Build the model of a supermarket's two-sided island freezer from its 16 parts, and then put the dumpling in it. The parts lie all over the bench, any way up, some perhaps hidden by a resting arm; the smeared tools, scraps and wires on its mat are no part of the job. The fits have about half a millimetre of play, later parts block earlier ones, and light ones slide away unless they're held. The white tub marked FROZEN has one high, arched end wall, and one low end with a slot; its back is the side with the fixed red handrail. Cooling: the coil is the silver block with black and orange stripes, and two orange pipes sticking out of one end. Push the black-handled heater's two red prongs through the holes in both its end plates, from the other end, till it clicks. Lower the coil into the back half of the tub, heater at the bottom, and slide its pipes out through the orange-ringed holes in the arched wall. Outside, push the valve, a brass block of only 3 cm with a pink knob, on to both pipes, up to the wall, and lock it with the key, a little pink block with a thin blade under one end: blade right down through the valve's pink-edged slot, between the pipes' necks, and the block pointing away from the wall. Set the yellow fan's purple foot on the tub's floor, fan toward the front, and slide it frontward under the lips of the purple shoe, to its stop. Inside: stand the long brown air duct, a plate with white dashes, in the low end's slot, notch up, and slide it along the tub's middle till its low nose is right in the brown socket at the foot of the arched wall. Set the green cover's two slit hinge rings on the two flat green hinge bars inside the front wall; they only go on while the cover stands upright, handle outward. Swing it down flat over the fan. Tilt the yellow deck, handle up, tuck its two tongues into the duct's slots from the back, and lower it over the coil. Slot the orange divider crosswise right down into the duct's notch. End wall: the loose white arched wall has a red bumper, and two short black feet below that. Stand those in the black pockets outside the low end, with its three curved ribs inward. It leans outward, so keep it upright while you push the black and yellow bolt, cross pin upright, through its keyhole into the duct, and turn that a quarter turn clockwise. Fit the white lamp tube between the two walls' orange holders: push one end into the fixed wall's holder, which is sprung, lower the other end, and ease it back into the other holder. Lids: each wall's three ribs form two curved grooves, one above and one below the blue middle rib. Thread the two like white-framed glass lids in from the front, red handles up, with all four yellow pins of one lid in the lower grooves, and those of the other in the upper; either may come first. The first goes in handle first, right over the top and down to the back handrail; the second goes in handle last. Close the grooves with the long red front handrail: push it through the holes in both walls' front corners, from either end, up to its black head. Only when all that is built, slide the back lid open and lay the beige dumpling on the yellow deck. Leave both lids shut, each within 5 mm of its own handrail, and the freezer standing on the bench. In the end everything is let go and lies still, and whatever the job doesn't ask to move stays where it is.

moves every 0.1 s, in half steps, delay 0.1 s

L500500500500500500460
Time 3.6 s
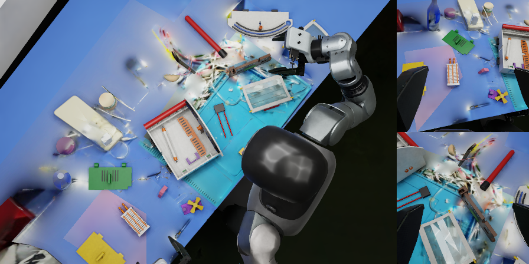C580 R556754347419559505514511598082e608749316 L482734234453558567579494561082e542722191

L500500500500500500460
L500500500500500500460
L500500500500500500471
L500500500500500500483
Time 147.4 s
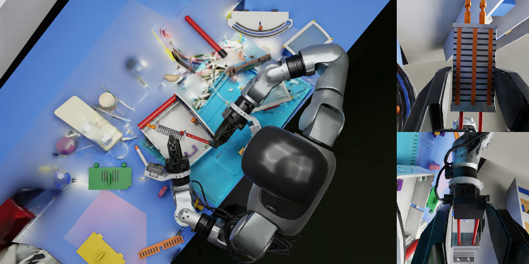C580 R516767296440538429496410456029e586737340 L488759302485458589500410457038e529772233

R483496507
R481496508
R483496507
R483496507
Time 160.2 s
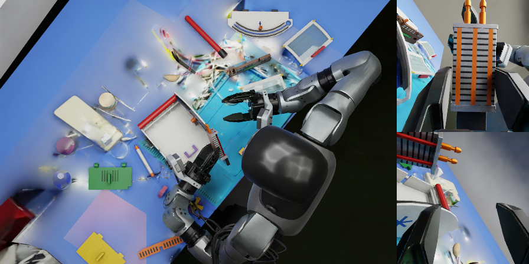C580 R524763315402505482484430570050e603731333 L518762294559481578528414458038e517767224

R503508476452508479500
R503508476451508480500
R504510473452506479500
R504508473451504480500
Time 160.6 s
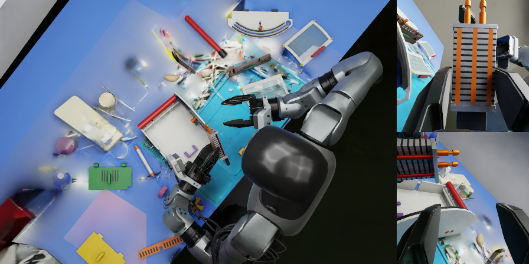C580 R524763312402511486482452586050e603731333 L518762294559481578528414457038e517767224

R504508473451502480500
R504508473450500483500
R503506472450500483500
R502504470450498486500
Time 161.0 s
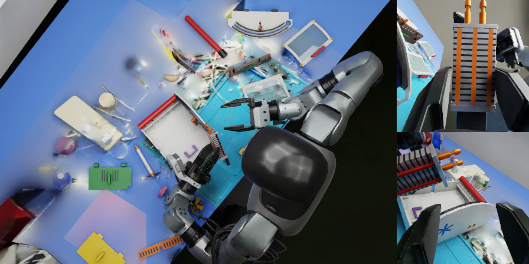C580 R525764310403518485480474595050e603731333 L518762294559481578528414457038e517767224

R502502470448498487500
R501502473448496487500
R500500471448496487500
R500500471447494489500
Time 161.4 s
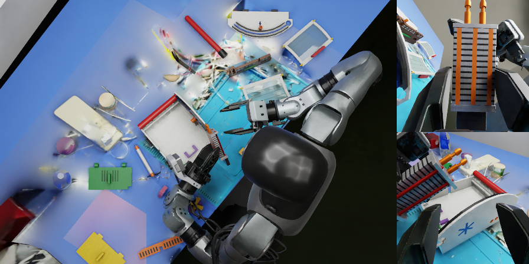C580 R524765306405522479480505598050e603731333 L518762294559481578528414457038e517767224

R501500473448494491500
R501498480463496496500
R501498480465496494500
R502498477461494495500
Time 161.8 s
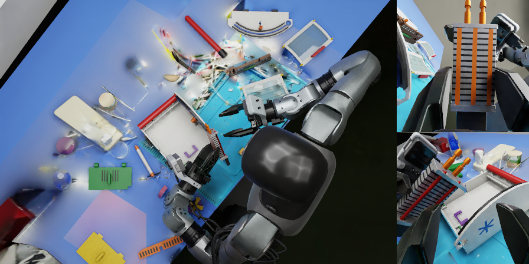C580 R524765304406521472478529593050e602732334 L518762294559481578528414457038e517767224

R501498480466496496500
R499498481465496497500
R498496479463494498500
R499496481466494499500
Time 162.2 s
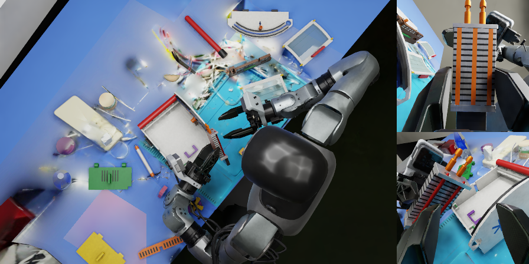C580 R524765302407517466477546586050e602733334 L518762294559481578528414457038e517767224

R501496480463494498500
R499496481460492501500
R501496483464494500500
R501496483462494501500
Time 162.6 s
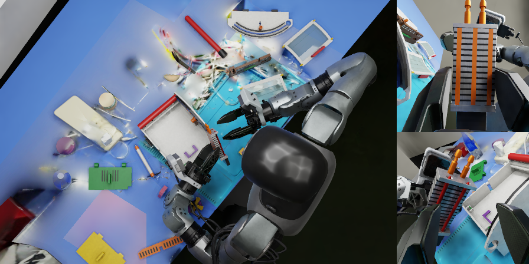C580 R523764301409511461475561575050e601735334 L518762294559481578528414457038e517767224

R499494481458492502500
R499494484467494501500e489512502
R501498483465492502500
R501496483459490503500
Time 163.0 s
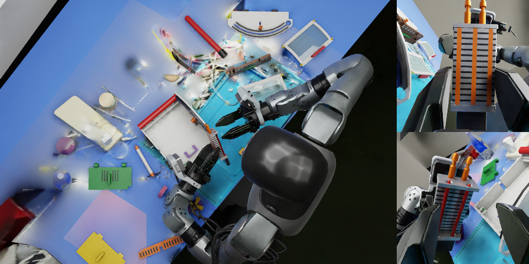C580 R522764300410503457473573563050e600737333 L518762294559481578528414457038e517767224

R499494484451492506500
R499494484448490506500
R500496486464492504500
R504498488481494501500
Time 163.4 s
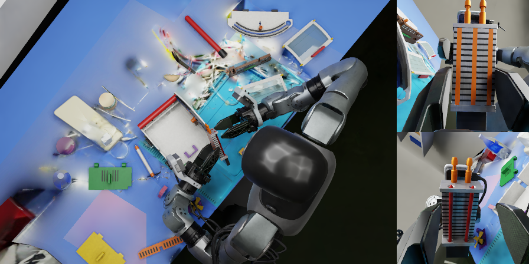C580 R522763299412488454467585541050e598741333 L518762294559481578528414457038e517767224

R507496488493496500500
R504494488494498502500
R504494488494498502500
R504494488494498502500
R504494488494498502500
R504494488494498502500
R504494488494496502500
R504494488494496502500
R504496488494498502500
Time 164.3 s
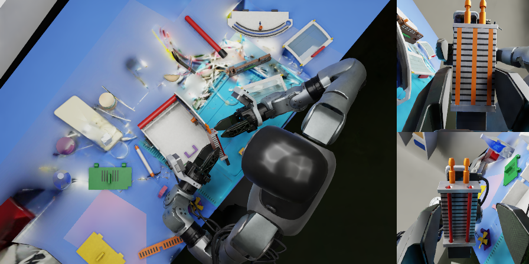C580 R522763299412486454467587537050e598742333 L518762294559481578528414457038e517767224

R504496488
R504496488
R504496488
R503496491
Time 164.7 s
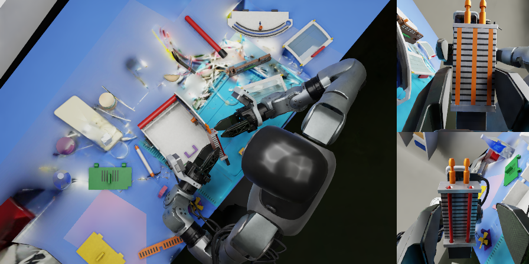C580 R522763299412486454467587537050e598742333 L518762294559481578528414457038e517767224

R501498494497498499500
R501498494
R501498494
R503496493
R502496492
R502494489
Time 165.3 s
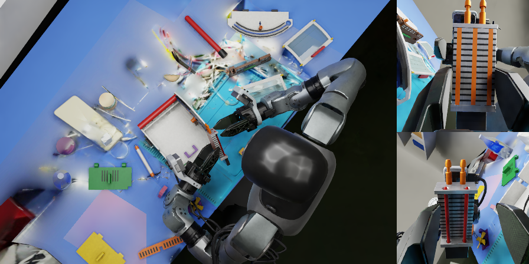C580 R521763300412487454468587538050e598742333 L518762294559481578528414457038e517767224

R502494489
R502494489
R502494489
R502494489
R502494489
R503494491
R503496493
R502498496
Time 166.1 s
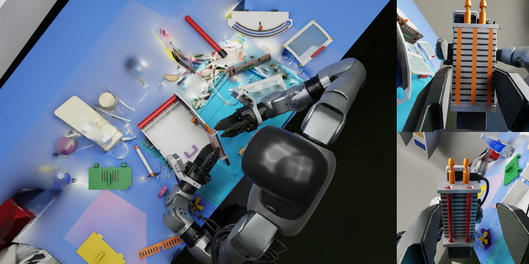C580 R522763299412486454467587537050e598742333 L518762294559481578528414457038e517767224

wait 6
R498498494
R497496488499500503500
R494496484
R496496486
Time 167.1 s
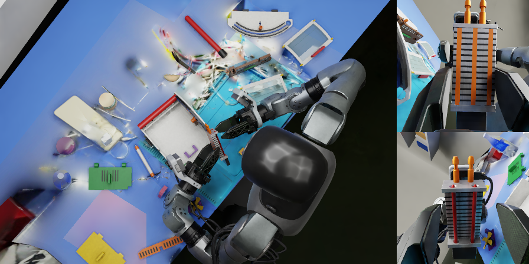C580 R522762298413485454466588535050e598742333 L518762294559481578528414457038e517767224

R493498490
R490498492
R490498492
R493500493
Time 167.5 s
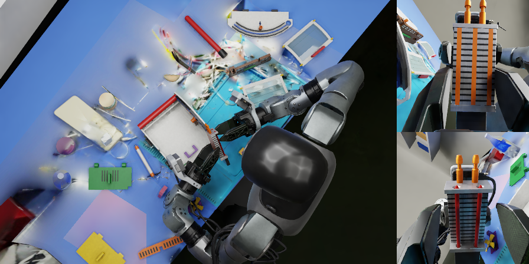C580 R520762296412484455466587535050e597744332 L518762294559481578528414457038e517767224

R493498493
R491498494
R494498494
R494500494
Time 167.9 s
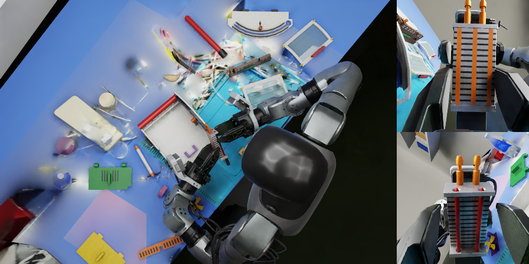C580 R519761296412484455466587535050e596745332 L518762294559481578528414457038e517767224

R493500493
R491498494
R491500494
R491500494
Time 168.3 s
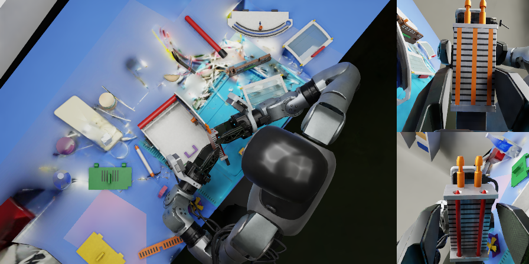C580 R518761295412484454466588535050e596746332 L518762294559481578528414457038e517767224

R491500494
R491500494
R492502496
R496502498
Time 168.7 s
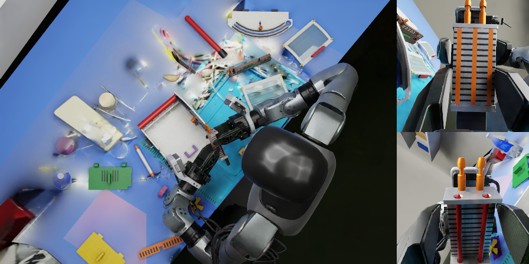C580 R516761294413484454466588534050e595747332 L518762294559481578528414457038e517767224

hold
hold
hold
R499500498501498502460
R499500498501498502460
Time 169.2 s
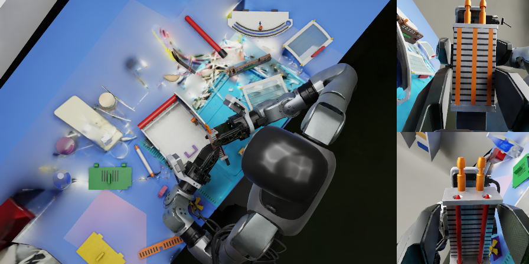C580 R516761294413484454466587535044e594747332 L518762294559481578528414457038e517767224

R500500500501500502463
R500500500501500502463
R500500500501500502463
hold
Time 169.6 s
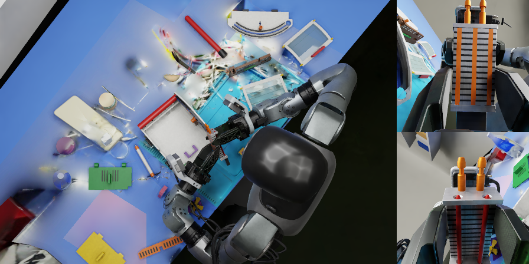C580 R516761294413484454465587535038e594747332 L518762294559481578529414458038e517767224

hold
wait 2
L501500502500500500524
L501500502500500500524
L501500502500500500520
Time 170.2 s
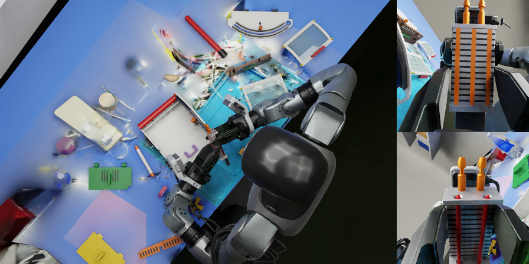C580 R516761294413484454465587535038e594747332 L518762294559480578528414457049e517767224

L498502501
hold
hold
L499504503
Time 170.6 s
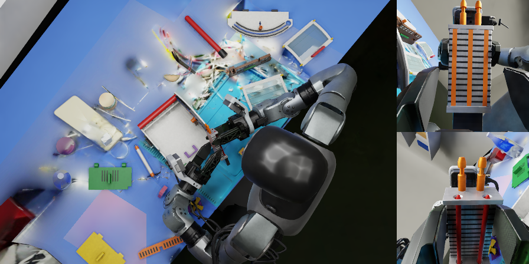C580 R516762294413484454465587535038e594747332 L519761294559480578528414456061e517767224

L493506493
L487506484499498503500
L485508481
L489508488
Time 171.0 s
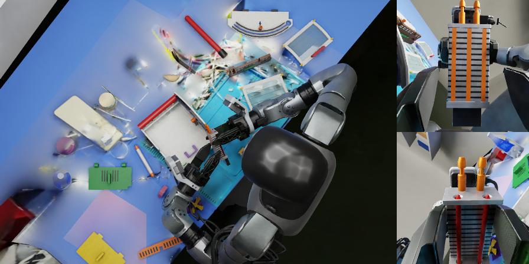C580 R516761294413484454465587535038e594747332 L518761292559479578528415456061e516766223

L489508491
L488508489
L487510487
L487510487
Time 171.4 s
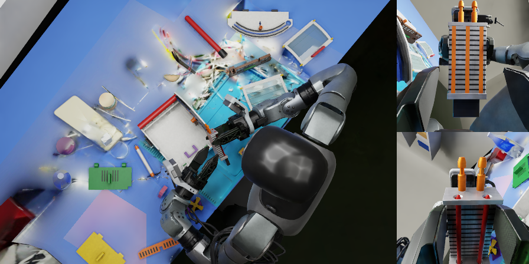C580 R516761294413484454465587535038e594747332 L516762290559479578528415456061e516765221

L488510489
L490508492
L495508496
L496506498
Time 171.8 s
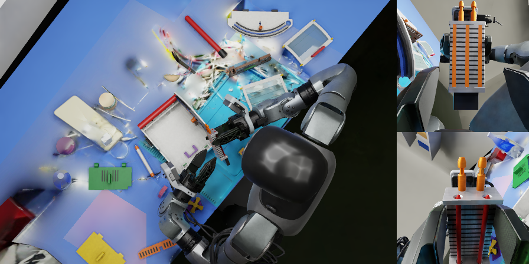C580 R516761294413484454465587535038e594747332 L515762288559479578528415455061e515765221

L496506498
L496506498
L497506499
L497506499
L497506499
L497506499
L497506499
L497506499
L497506499
L497504499
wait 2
R495502511502506503490
R489502524506512506490
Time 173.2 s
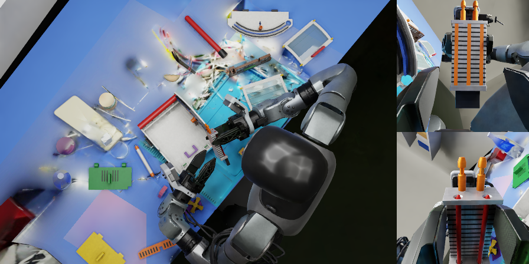C580 R516761294413484454465587535038e594747332 L515762288559480578529415456061e515764220

R486504533510516508490
R491502523509510506490
R491508523509516499490
R491512526512522492490
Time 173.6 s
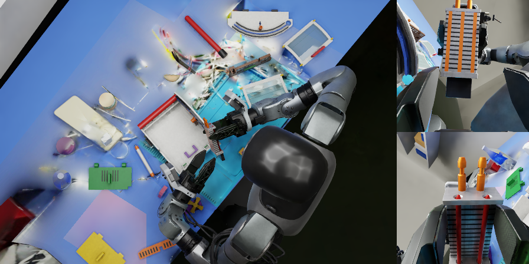C580 R514762298410482460465585540038e594748331 L515763288559480578529415457061e515764220

R491508523510520493490
R493500512508510497490 L493494504503506501493
R498498504 L486488507506510501493
L485484510507514500500
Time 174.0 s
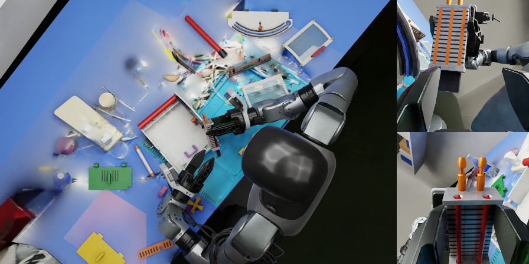C580 R513763301406487469473584547038e595749330 L513762289560480578529415456057e514764221

L487488509506514498500
L490490507506512498500
L493500507504510499500
L497506509504508499500e481488511
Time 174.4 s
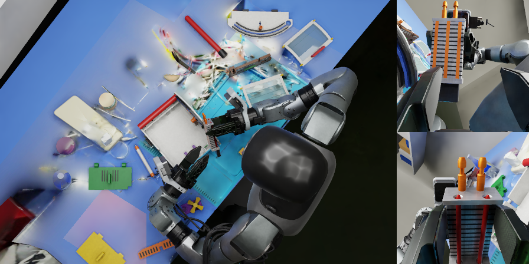C580 R513763301406487469473584547038e595749330 L511760290565477572526417451055e509762225

L499510510503506501500e481490511
L501506509503506498500
L502504511505506497500
L499504510504506499500
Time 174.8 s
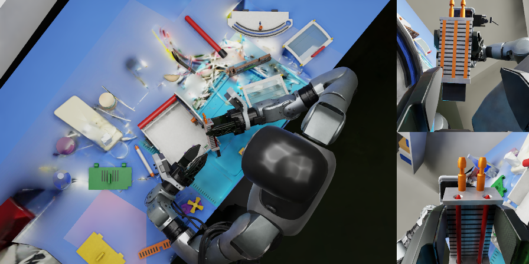C580 R513763301406487468473583548038e595749330 L510762291568477570524417449055e506761227

L501506509504506499500
L501504509503506501500
L501502509e485490510
L501502509503504501500e484488508
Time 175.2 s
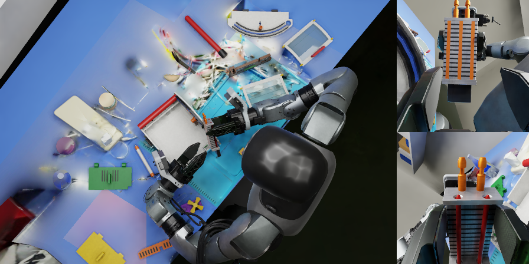C580 R513763301406488468473583548038e595749330 L510763293569476568523418448055e505761229

L500500507504504499500
L499502510503504498500
L498500508504504499500
L501502509504506499500
